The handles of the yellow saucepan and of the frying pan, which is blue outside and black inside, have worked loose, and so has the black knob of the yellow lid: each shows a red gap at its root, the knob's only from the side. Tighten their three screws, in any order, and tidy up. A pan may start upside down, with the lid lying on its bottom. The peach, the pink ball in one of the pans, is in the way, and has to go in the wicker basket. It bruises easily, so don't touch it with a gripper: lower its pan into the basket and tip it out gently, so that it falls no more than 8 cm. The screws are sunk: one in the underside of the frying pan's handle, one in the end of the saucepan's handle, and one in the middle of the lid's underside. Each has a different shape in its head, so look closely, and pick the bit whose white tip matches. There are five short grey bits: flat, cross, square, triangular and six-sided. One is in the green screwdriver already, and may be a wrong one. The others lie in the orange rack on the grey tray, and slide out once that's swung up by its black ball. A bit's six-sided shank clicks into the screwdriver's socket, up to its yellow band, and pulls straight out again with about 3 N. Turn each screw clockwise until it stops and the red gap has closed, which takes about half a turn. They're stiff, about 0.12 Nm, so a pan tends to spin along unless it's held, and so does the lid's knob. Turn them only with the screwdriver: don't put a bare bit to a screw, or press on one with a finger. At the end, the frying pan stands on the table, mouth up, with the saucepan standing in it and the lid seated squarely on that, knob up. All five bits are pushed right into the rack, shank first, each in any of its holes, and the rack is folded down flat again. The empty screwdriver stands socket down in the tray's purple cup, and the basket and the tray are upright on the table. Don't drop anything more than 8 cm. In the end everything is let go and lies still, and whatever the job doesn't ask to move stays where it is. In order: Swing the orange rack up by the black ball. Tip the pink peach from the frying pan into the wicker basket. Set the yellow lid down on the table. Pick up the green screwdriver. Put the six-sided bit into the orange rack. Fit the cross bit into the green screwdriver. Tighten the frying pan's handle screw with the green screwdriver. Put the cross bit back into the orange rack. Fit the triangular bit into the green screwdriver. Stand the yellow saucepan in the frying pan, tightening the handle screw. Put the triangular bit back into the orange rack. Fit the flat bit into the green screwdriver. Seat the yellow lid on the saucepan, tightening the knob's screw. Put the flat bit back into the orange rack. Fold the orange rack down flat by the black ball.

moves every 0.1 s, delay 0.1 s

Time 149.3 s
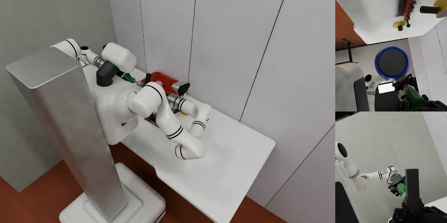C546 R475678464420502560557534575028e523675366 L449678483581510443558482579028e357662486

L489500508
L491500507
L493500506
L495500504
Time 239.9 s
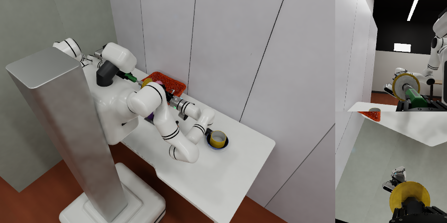C546 R480677462421499561444542429030e517678366 L454676482579490440439491421028e362650503

hold
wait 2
L500500498512500490490
L500500498525500481490
L500500497527501479490
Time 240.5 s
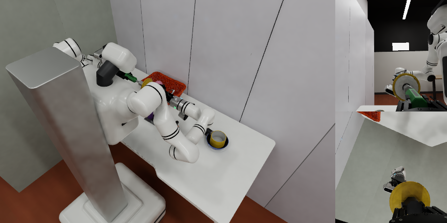C546 R480677462421499561444542428030e517678366 L453676482578490438440515421028e363651502

L500500498527501479490
L500500498527501478490
L501501498527501478490
L501500498527500479490
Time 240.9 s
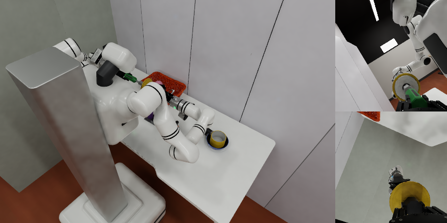C546 R480677462421499561445542428030e517678366 L453676482574492434452564439028e365653502

L501500498528500479490
L501501498528500479490
L501501498527500479490
L501501498527500479490
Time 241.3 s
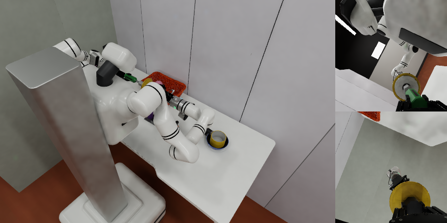C546 R480677462421499561444542428030e517678366 L453677481573498431482596479028e364654501

L501501499528500479490
L502501499528500479490
L502501499527500478490
L501501499527500479490
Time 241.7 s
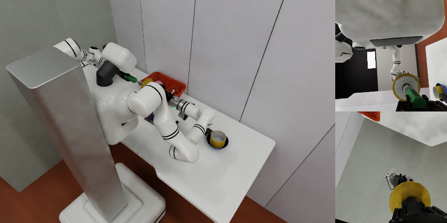C546 R480677462421499561444542428030e517678366 L453677481572504431511598517028e363655500

L501501499527500479490
L502501500527500478490
L502500500527500478490
L502500500527500479490
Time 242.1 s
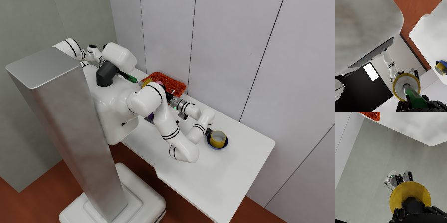C546 R480677462421499561445542428030e517678366 L453678481574509433540574554028e361657496

L502500500527500479490
L502500499527499478490
L501500499527499478490
L501499500521500483490
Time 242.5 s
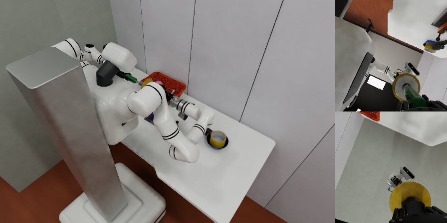C546 R479677462421499561445542428030e517678366 L454678481578512438557528577028e359659492

L502499500515500488490
L502499500514500488490
L501499499514500488490
L501499499507500493490
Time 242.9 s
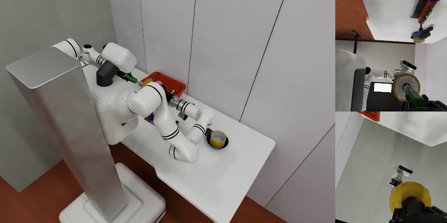C546 R480677462421499561445543428030e517678366 L454678481580512441560499580028e359662488

L501498499
L501499499
hold
L501499499
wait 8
L501499499495500504490
L500499499489500508490
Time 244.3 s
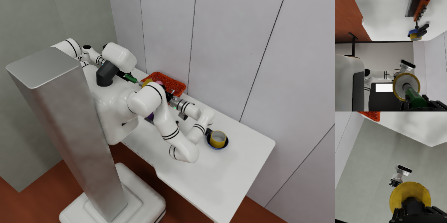C546 R480677462421499561445542428030e517678366 L454678481580512441560503580028e358662488

L496498503493500505490
L491499507
L487499510
L487500511
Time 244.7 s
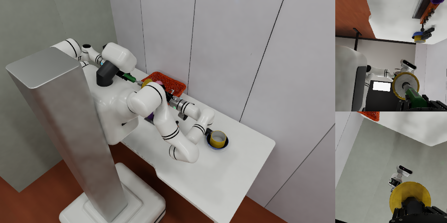C546 R479677462420499561445542428030e517678366 L450678484579512440559510580028e358660490

L489500509
L491500507
L492500506
L494500505
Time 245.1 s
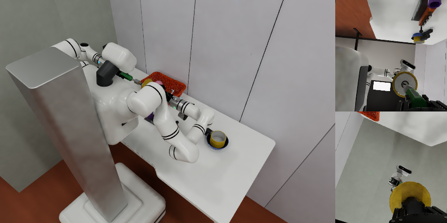C546 R479677462421499561445542428030e517678366 L447678486579512440559510580028e358659491

L495500505
L495500505
L494500505
L495500504
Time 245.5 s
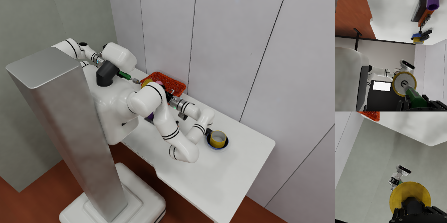C546 R479677462421499561445542428030e517678366 L445678488579512440559510580028e358658492

L498500502
hold
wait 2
R513509497495500494490
R525517493491500489490
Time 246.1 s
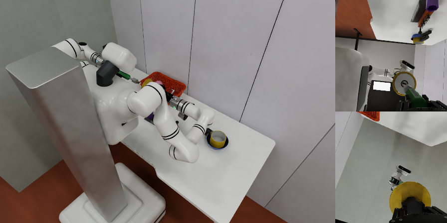C546 R481678461421503561445541427030e519677366 L444678488579512440559510580028e358658492

R521515493493500490490
R520516493492500490490
R525520492490500488490
R521515493492500490490
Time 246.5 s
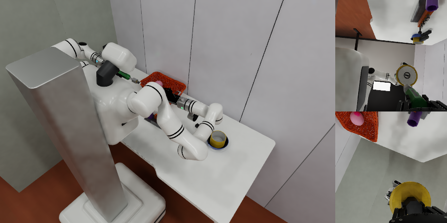C546 R492686458424525560452540422030e527670364 L444678489579512440559510580028e358658492

R521516493492500490490
R526520491490500488490
R522516493492500490490
R522515493492500490490e510490503
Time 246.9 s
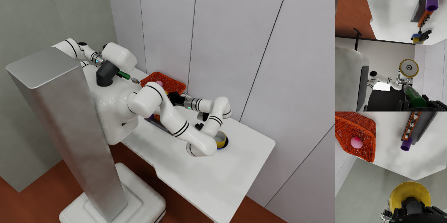C546 R500691455428540556457537418030e533665363 L444678489579512440559510580028e358658492

R526519492490500488490e512488504
R522515494493500490490
R522515493493500490490
R526520491490501489490
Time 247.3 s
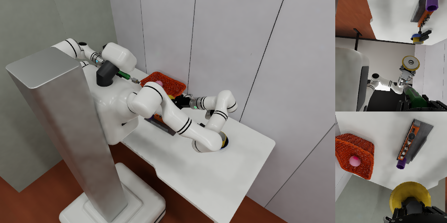C546 R510698453435556551461534414030e538660365 L444678489579512440559510580028e358658492

R522516493492501491490
R522515493492500490490
R526519491490500488490
R523514494492500490490
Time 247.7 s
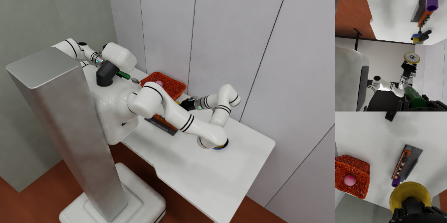C546 R520705449446572543465528410030e541655366 L444678489579512440559510580028e358658492

R523514494492500490490
R527519492490501488490
R522515493492501490490
R523514494493500490490
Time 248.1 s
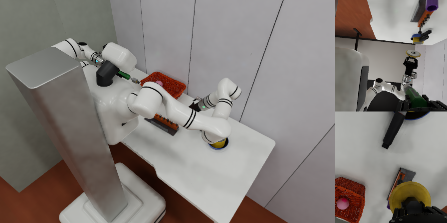C546 R530713446458584533468521407030e545650370 L444678489579512440559510580028e358658492

R527518492491500488490
R523514494492501490490
R523513494492500491490
R528517492490500488490
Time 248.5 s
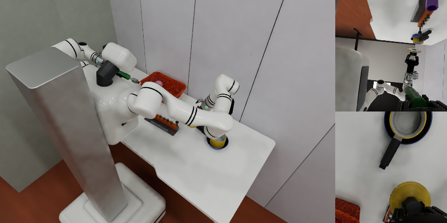C546 R538718443469592524470515406030e547648373 L444678489579512440559510580028e358658492

R523513494493501490490e502501512
R521512495493500491490e501502512
R521516493492500491490
R520514495493500491490
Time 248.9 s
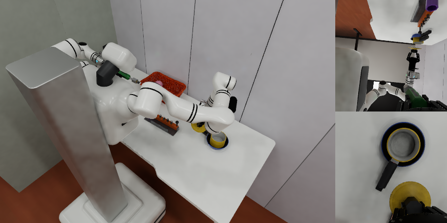C546 R550725440485598512471507405030e548648378 L444678489579512440559510580028e358658492

R512508498496500494490
R509506499497500496490
R511508498496500495490
R510508498496500495490
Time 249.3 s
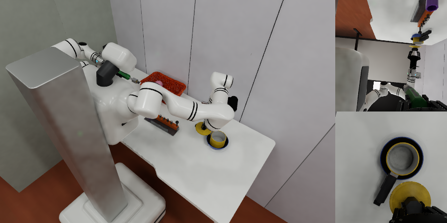C546 R554728438492599507471504404030e548647381 L444678489579512440559510580028e358658492

R508506499497500496490
R507505498497500497490
R506504499498500497490
R505504499498500497490
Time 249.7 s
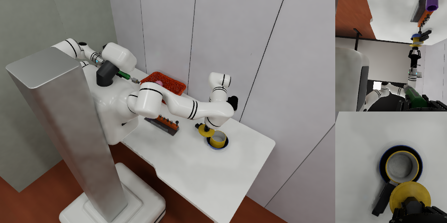C546 R557730438496600503471502404030e548647383 L444678489579512440559510580028e358658492

R506505498498500497490
R505504499498500498490
R503503500
hold
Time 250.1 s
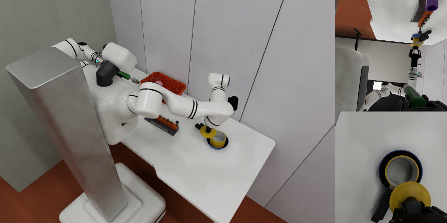C546 R559731437499600501471500404030e548648385 L444678489579512440559510580028e358658492

hold
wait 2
R514503498
R526505496
R519503497
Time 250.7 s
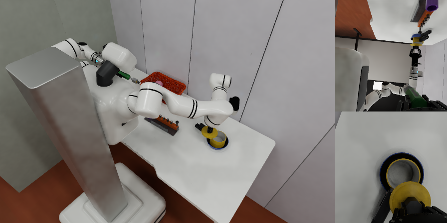C546 R564733436499600500472500404030e548647386 L444678489579512440559510580028e358658492

R517502499
R519503499
R518502499
R512501501
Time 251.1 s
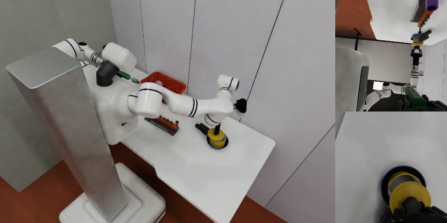C546 R571734435499600500471500404030e548647387 L444678489579512440559510580028e358658492

R507505502
R503507501
R502508500
R503507500
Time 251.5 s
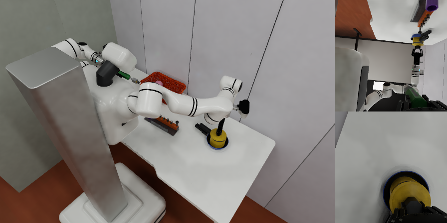C546 R573736435499600500471500404030e548647389 L444678489579512440559510580028e358658492

R502506500
R501502501
hold
R500503500
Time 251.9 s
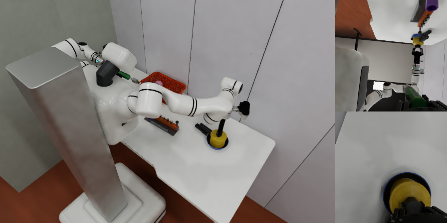C546 R574738435499600500471500404030e548648389 L444678489579512440559510580028e358658492

R500506500
R499506499
R499503499
R499502499
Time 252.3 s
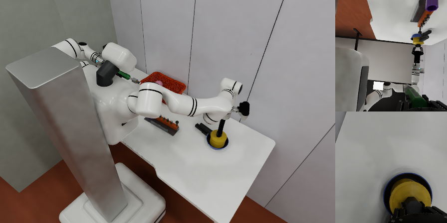C546 R574739436499600500471500404030e548648390 L444678489579512440559510580028e358658492

R499502499
R499502499
R499502499
R499502499
R500502499
R500502499
R499502499
R499502499
R500502499
R500502499
R499502499
R499502499500500500521
R500502499500500500521
R500502499500500501518
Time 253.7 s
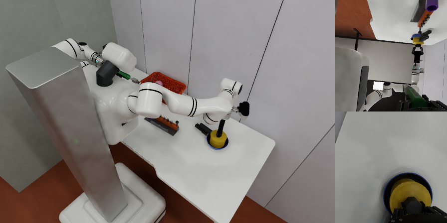C546 R574739436499600501471500404047e548648389 L444678489579512440559510580028e358658492

hold
R499499502
R499499502
hold
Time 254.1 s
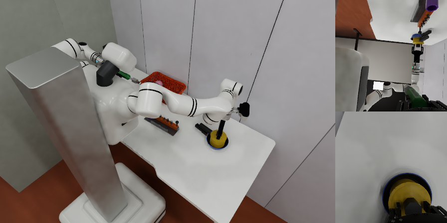C546 R574740435499600500471500404050e548647389 L444678489579512440559510580028e358658492

R497479501500500501484
R494459502501500502484
R485471506503499504491
R473494507504499508500
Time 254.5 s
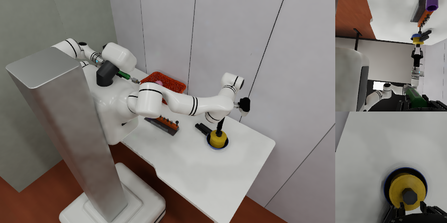C546 R570729437495600503472501404035e549645388 L444678489579512440559510580028e358658492

R467505507505499510500
R467506507505499510500
R465507507505499510500
R465506508505499510500
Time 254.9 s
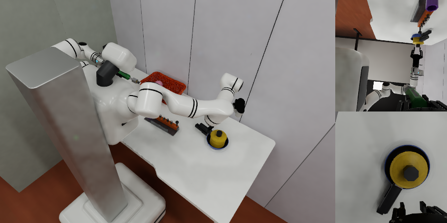C546 R554731442479597511473505404035e548649385 L444678489579512440559510580028e358658492

R465504508505500510500
R465502508505500510500
R465502507504500510500
R465500507504500511500
